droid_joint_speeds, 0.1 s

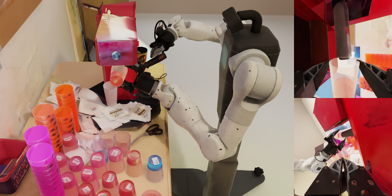R joints -126 -38 131 -116 62 35 55, 347 -247 295, 51 82 -24, 74 -57 -35, 0. L joints 73 -80 -35 -99 88 45 4, 488 -62 323, 91 -17 38, 39 1 -92, 71. Camera 325 980 965, 3 -80 -60, -100 -4 0

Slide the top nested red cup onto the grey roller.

[0.00, 0.00, 0.00, 0.00, 0.00, 0.00, 0.00, 1.00, 0.17, -0.93, -0.22, 0.65, 0.66, -0.26, 0.02, 0.24]
